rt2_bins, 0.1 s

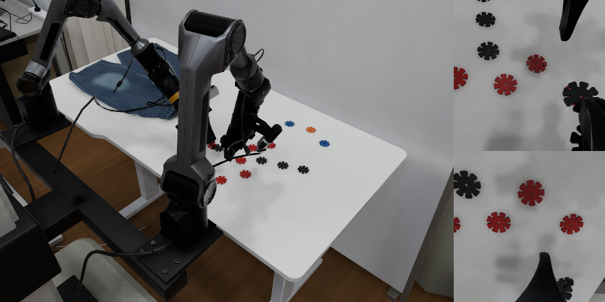R 257 -198 109, -5 20 -98, -98 -17 2, 50. L 253 -110 104, 4 -76 -65, -96 -21 18, 2. Camera -344 -717 794, 56 51 -66, 67 -74 0

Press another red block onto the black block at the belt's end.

0 142 137 120 120 124 161 127 133 137 128 122 145 142 255
